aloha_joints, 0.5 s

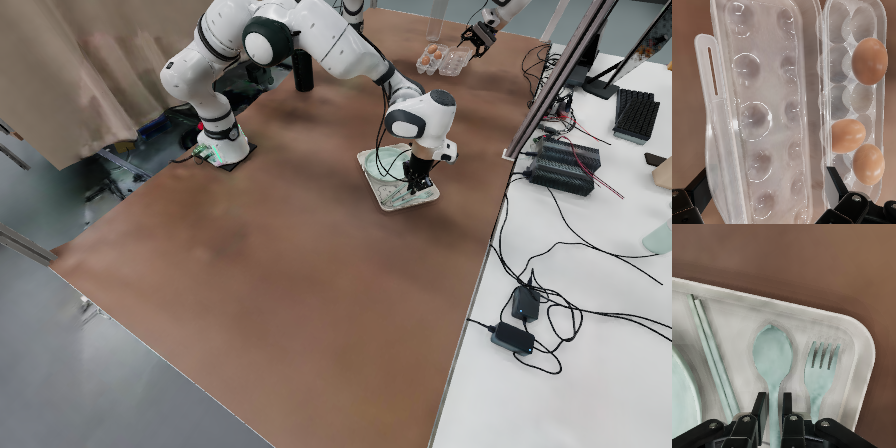R joints 10 51 2 -79 -2 129 -46, 712 -375 20, -2 0 -100, 85 -52 -2, 17. L joints 15 57 -19 -62 16 85 90, 616 589 75, -52 -1 -85, -85 4 52, 88. Camera 821 -1098 778, -29 50 -82, 87 49 -2
[0.263, 1.001, -0.330, -1.075, 0.287, 1.481, 1.567, 0.99, 0.178, 0.890, 0.033, -1.375, -0.034, 2.253, -0.799, 0.20]

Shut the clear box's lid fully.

[0.343, 0.661, -0.367, -1.446, 0.206, 1.508, 1.486, 1.00, 0.180, 0.735, 0.036, -1.457, -0.031, 2.191, -0.796, 0.62]
